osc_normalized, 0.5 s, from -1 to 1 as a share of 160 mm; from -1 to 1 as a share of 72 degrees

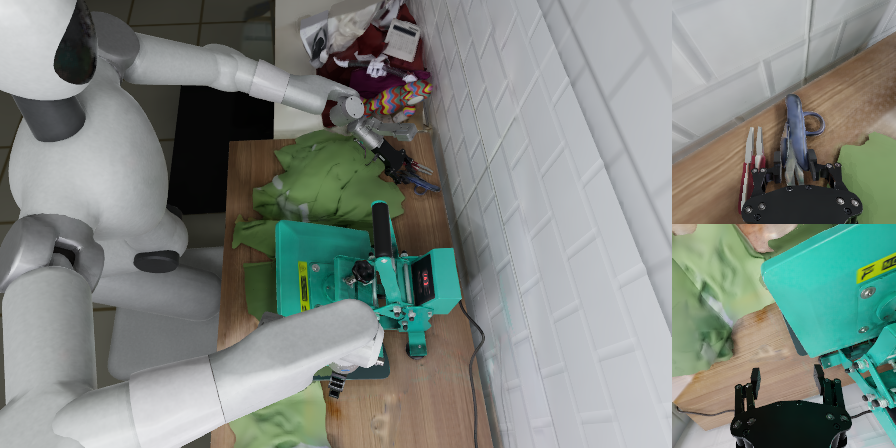R 424 -373 246, -1 1 -100, 37 93 0, 65. L 667 173 22, 67 -42 -61, -54 -84 -1, 32. Camera 401 -495 1054, 4 45 -89, 100 -9 0

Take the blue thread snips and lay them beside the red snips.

[0.000, 0.000, 0.000, 0.000, 0.000, 0.000, -0.87, -0.022, -0.039, -0.010, 0.001, 0.002, 0.003, -0.28]
